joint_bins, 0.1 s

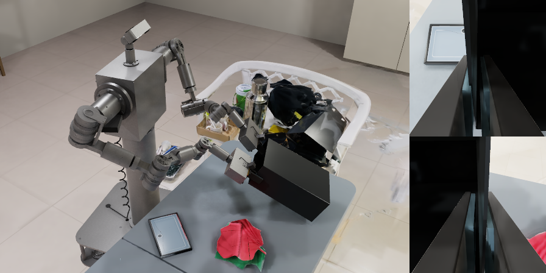R joints 153 -102 -10 56 7 -62 -87, 601 -52 210, 85 8 -52, 10 -99 2, 4. L joints -120 -113 138 -75 26 91 -56, 566 157 210, 62 11 -77, 15 -99 -1, 4. Camera 878 -1468 1406, -29 77 -56, 94 35 0

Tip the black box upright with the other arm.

125 127 131 124 124 131 126 0 124 135 139 130 118 128 117 0
